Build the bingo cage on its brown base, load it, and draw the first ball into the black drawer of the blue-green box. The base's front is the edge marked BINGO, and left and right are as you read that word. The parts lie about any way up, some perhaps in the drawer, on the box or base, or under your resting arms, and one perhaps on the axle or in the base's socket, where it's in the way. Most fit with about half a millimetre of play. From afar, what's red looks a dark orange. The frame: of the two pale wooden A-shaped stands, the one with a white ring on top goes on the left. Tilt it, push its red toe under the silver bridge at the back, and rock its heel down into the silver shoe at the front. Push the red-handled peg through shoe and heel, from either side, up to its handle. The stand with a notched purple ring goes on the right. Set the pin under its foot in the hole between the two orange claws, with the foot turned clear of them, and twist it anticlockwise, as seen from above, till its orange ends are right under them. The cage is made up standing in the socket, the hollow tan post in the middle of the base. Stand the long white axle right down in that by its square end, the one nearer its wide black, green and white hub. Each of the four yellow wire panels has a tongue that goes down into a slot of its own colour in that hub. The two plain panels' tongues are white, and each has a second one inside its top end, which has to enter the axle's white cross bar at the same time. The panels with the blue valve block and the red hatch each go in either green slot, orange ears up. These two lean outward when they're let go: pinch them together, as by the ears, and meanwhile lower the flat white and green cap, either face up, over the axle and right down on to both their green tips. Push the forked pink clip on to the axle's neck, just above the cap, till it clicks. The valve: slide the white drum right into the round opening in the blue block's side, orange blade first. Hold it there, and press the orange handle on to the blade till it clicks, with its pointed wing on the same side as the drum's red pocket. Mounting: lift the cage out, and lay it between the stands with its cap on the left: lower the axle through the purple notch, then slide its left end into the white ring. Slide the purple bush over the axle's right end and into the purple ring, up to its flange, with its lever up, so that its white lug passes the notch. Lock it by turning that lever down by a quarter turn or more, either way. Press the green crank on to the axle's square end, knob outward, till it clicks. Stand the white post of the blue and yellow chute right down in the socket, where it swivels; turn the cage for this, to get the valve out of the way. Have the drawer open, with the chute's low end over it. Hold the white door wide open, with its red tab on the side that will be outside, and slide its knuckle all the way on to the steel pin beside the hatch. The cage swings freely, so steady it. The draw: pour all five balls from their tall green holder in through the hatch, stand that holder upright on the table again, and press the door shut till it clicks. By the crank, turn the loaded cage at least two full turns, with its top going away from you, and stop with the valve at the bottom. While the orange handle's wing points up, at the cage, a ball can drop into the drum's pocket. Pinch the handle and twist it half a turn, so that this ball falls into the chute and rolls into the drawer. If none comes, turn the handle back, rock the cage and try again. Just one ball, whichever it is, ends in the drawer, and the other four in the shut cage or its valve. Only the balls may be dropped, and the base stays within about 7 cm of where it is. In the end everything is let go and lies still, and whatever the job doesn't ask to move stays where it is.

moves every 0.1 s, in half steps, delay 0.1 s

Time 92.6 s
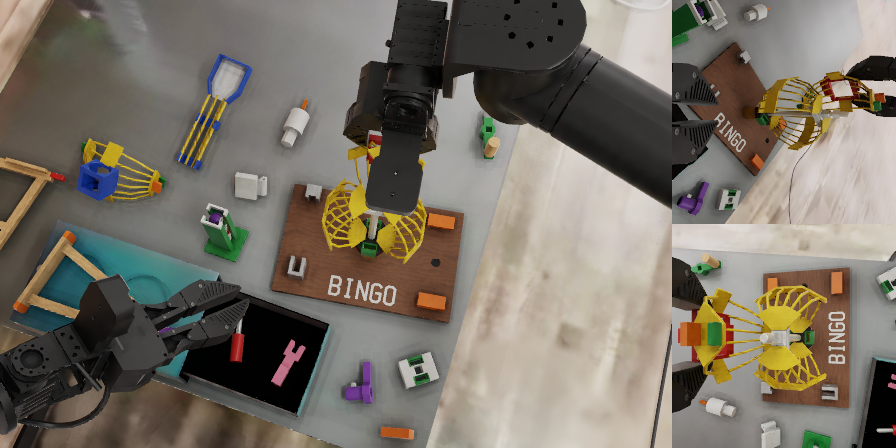C571 R517695347503598519401500517050e584629286 L471709301567558546556500417015e383621221

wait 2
R499528502500502500490e499512504
R501586502501504498490e498534506
R503606497e500542508
R505564491e499526504
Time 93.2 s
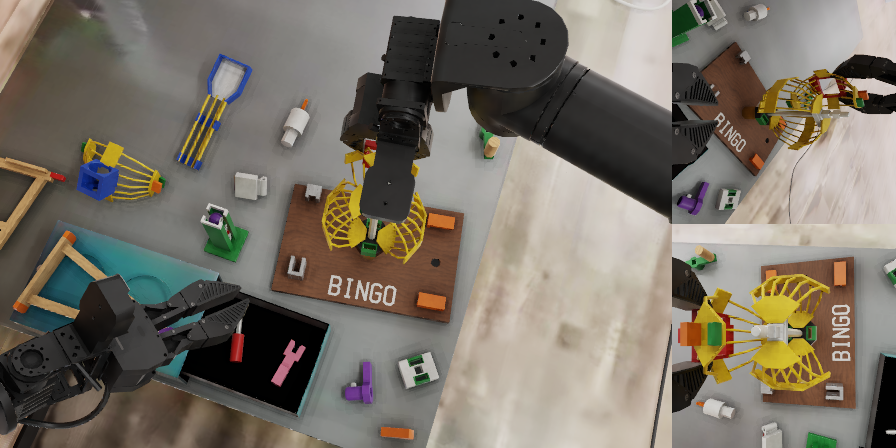C571 R516705348503598520402499519050e584631287 L471709301567558546556500417015e383621221

R501516496
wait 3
R500502500
R500504500501502498490
R502504501
